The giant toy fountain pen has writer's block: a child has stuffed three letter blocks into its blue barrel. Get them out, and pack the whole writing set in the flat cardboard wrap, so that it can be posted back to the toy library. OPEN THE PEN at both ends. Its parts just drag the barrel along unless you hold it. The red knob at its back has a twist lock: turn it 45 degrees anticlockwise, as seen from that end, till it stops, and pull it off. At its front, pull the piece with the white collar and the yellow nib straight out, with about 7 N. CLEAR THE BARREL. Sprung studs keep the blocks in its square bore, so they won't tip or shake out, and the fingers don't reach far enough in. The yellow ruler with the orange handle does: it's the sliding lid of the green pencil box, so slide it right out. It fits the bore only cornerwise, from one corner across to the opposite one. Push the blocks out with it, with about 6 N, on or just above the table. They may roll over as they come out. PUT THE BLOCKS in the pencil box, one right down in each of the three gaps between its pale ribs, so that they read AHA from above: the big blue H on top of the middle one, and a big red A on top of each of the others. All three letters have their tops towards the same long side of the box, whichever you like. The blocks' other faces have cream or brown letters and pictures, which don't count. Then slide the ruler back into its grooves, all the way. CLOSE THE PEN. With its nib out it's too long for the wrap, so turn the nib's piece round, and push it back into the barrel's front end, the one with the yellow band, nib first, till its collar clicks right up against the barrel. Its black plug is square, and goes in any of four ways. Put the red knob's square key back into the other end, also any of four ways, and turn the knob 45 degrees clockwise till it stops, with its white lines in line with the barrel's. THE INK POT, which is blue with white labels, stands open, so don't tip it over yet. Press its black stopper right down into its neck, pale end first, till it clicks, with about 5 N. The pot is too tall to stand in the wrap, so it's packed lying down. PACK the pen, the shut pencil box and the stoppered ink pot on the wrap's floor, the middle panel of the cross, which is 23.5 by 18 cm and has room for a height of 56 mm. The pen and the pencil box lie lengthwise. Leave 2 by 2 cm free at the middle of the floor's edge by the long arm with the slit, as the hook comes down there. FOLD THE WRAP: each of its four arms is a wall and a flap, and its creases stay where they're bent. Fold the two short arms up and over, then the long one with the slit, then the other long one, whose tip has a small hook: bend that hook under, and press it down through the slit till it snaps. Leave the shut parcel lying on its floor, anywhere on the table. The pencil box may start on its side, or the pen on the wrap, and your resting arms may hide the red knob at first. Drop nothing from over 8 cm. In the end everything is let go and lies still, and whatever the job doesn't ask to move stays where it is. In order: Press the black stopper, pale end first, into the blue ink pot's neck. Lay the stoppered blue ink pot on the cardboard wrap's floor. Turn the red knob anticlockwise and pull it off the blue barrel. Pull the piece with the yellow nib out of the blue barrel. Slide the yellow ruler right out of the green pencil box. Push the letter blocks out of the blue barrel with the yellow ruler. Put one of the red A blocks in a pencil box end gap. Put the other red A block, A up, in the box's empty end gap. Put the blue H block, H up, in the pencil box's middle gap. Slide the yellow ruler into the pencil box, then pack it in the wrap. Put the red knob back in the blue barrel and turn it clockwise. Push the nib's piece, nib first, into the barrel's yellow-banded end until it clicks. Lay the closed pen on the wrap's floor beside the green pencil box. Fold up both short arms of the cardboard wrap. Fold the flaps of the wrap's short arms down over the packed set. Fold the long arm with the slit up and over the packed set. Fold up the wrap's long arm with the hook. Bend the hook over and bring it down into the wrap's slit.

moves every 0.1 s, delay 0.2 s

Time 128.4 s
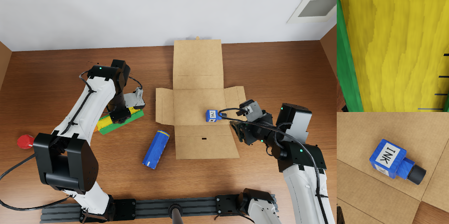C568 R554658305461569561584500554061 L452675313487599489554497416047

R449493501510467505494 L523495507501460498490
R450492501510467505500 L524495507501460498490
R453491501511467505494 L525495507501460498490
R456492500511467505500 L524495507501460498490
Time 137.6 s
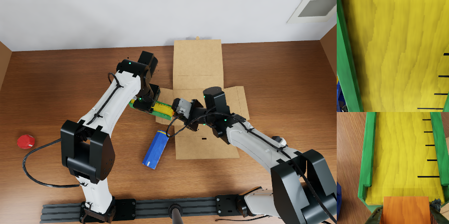C568 R504674316423556531534495594020 L482676324516599499534495594047

R499497499501499501495
R499497499501499501495
R505497498500499501506
R511497496
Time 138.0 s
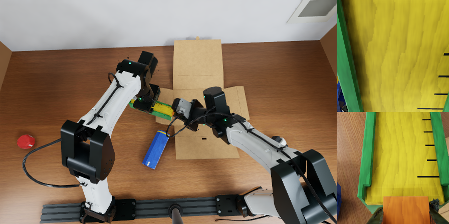C568 R504674316423556531534494594020 L482676324516599499534495594047

R518497493
R523497491
R531498489
R538498487
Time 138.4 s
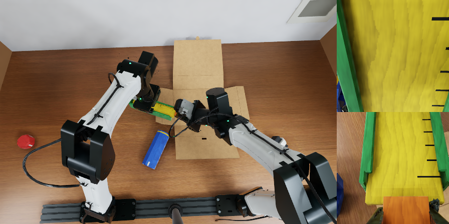C568 R508674314423556531535496594020 L482676324516599499534495594047

R529498490502498501500
R531499489 L498500501
R535500488 L495501502
R529500490 L495501502
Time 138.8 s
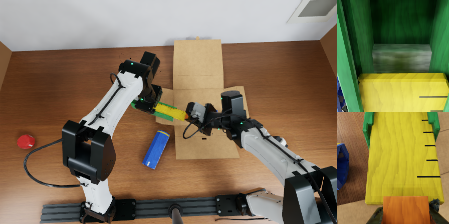C568 R517674311423556531535497594020 L484676324517599499535495594047

R532501489503498500500 L493501503
R538503487 L490501503502500503490
R531502490 L490501503502500503490
R533503490503499499500 L488502504502500504490
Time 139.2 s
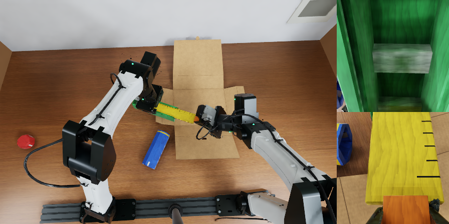C568 R527673308422555530534497594020 L486676323520598498535495594047

R534503488503499498500 L487502504501499504490
R529501491503499499500 L490502502501500503490
R529501494504499498500 L486502504502499504490
R528501495504499498500 L484502506502498505490
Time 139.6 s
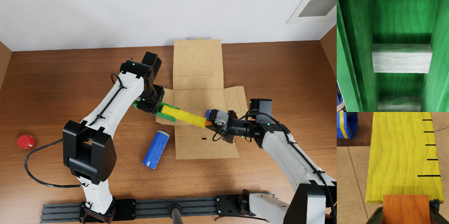C568 R537674303422555530534498594020 L487676323521598497536495593047

R527500497504499497500 L484502505502498505490
R523501499504499497500 L483502506502498505490
R518500501504499497500 L483503506502498505490
R516500502504499498500 L483503506502498505490
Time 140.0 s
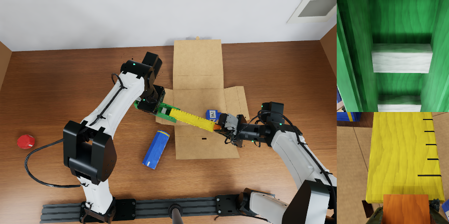C568 R543674300422555530535498594020 L487676322521598497536495593047

R515499503504498498500 L485502505502498505490
R514498503504498498500 L488502504502498504490
R514496505505498498500 L493502502501499503490
R515493507506499498500 L497502499
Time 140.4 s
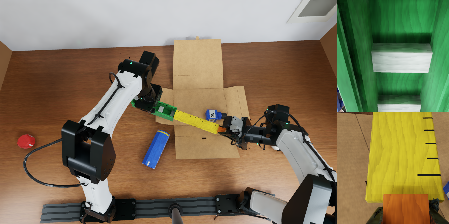C568 R547676298422556529535500594020 L483676324518598499535494594047

R514493508506499498500 L498501498
R511494509505499498500 L498501498
R509494509505499499500 L498501498
R508494509504500499500 L499501498
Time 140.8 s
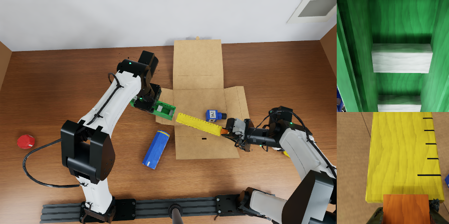C568 R549676297422556529534498594020 L483676325517598500535494594047

R507494509504500499500 L499501498
R506493509504500499500 L499501498
R506493509503500499500 L499501498
R506493509503500499500 L499501498
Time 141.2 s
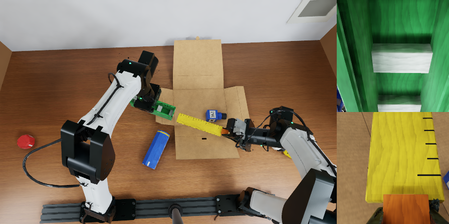C568 R549676297422556529533498594020 L483676325517599500535494594047

R506493509503500499500 L499501498
R506494509503500500500 L499501498
R506494509503501500500 L499501498
R506494509503501500500 L500501498
R506493509503501500500 L500501498
R506493508 L500501498
R524481518503506498500 L479503491498491500490
R543468527503512496500 L458505484497482500490
R557458535503517495500 L441505477497474499490
R561457533501520495500 L437504476497471499490
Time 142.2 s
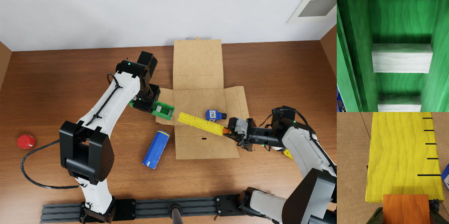C568 R554672300425557532539499592020 L477677323516599500529495596047

R556461528499519496500 L439505473497471499490
R552464524498518497500 L441507473496472499490
R542472519498515498500 L442508473496472499490
R535477515498513499500 L442509474497472498490
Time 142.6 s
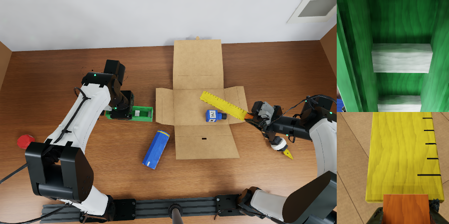C568 R571660308435560547556496583020 L455676316516599505497495600047

R519488508497508501500 L443509473497472498490
R507495504498504502500 L443508473497472498490
R503497502 L444508473497472497490
R503497502 L444508474497473497490
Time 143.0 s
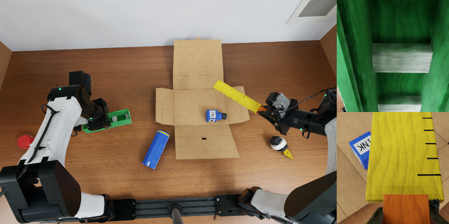C568 R578656311440562551563497578020 L434676308514599509466496594047

R503497502 L443509476496473497490
R503497502 L443509478496474496490
R503497502 L444509477496473496490
R503497502 L443509479497473496490
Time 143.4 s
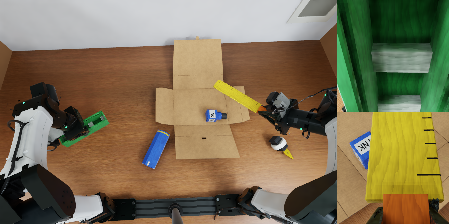C568 R578656311440562551563497578020 L412676300510599512438497578047

R503497502 L441510481497473497490
R503497503 L440511481497472498490
R503497503 L455526481496478496490
R503496503 L470539481495485495490
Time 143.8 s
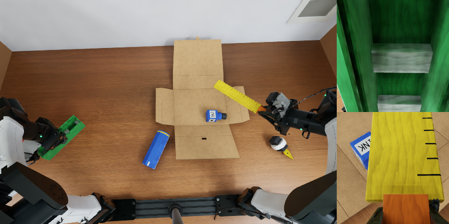C568 R577656311440562551563499577020 L392677292507599514417498555047

R502496502 L487546488495492494490
R502497501 L501549490495497494490
R502497501 L508544492495499493490
R502497501 L509537492495499494490
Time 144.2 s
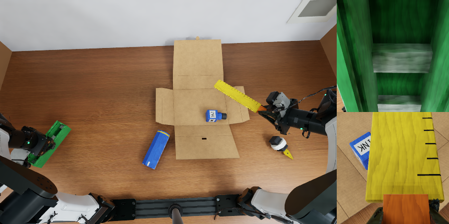C568 R578656311440562551563499577020 L382686289505599514411498545047

R502497501 L508532493496499494490
R502497502 L509531493496499495490
R502497502 L508521496498499495490
R502497501 L508511500499499496490
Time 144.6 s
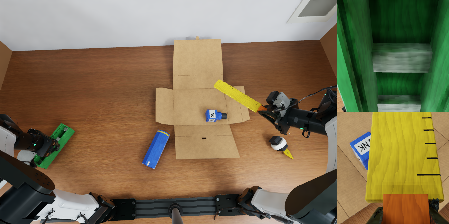C568 R578656311440562551563499577020 L382691289505599514411498545047

R502497501 L507509500499499496490
R502497501 L507509500499499496490
R502497501 L506509499499500497490
R502498501 L506509499499500497490
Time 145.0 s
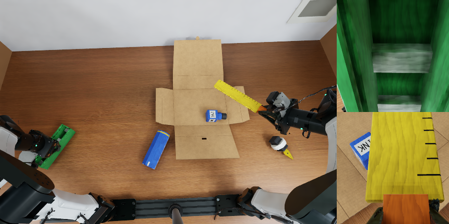C568 R578656311440562551563499577020 L383692289505599514410498544047

R502498501 L506509499499500497490
R501498501 L506509499499500496490
R501498501 L506509499499500496490
R501498501 L506509499499500497490
R501498501 L506509499499500497490
R501498502 L506509498499499497490
R501498502 L506509498499499497490
R501498501 L506509498499499496490
L506509498499500496490
L506509498499500496490
L506509498499500497490
L506509498499500497490
L507509498499500497523
L507509498498500496523
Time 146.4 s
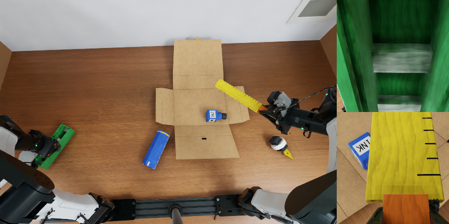C568 R578655312440562551564498577020 L382692289505599514410498544047

L507509497498500496515
L506509497499500496500
L506509498499500497500
L507509498498500496500
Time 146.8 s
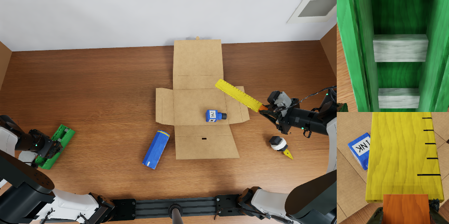C568 R578655312440561551564498577020 L382692289504599515410498544069

L504485499500500498500
L499462500501499500500
L504452504503506504500
L507452508504513509500
L523475501502523508500
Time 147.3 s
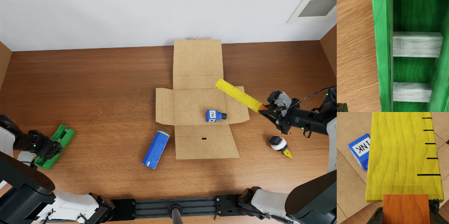C568 R578655312440561551564498577020 L383684288506599514410499544069

L534495497499531508500
L539506492497536508500
L539508491497537509500
L536505492498538511500
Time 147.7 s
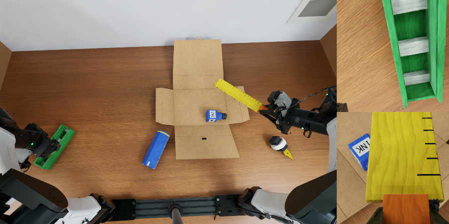C568 R578655312440561551564498577020 L392677288500599516424490565069

L536504492499538511500
L536504492499538511500
L536505492498538511500
L536505492499538511500
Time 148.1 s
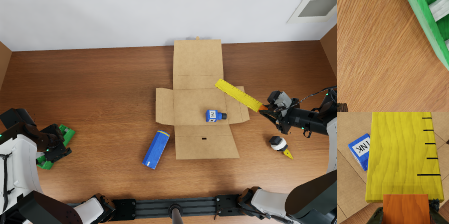C568 R578655312440561551564498577020 L404676287495598520455480587069

L535505492499538512500
L535505491499538512500
L535505492499537512500
L535505492500536512500
